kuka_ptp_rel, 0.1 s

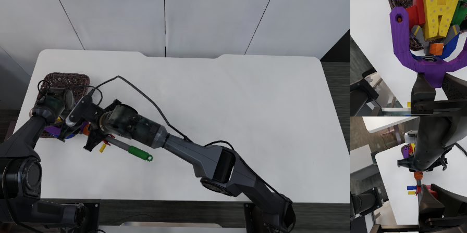R joints 67 135 -137 -5 61 2, 255 241 248, 26 54 -80, 90 -43 0, 16. L joints 1 94 -58 4 55 -65, 296 327 140, 3 7 -100, 91 -42 0, 36. Camera -9 15 903, 41 -3 -91, -1 -100 3

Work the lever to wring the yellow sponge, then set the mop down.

R: PTP_REL {A1 0.04, A2 0.25, A3 -0.03, A4 -0.18, A5 -0.83, A6 0.32}
R: GRIP(11.6)
L: GRIP(0.2)
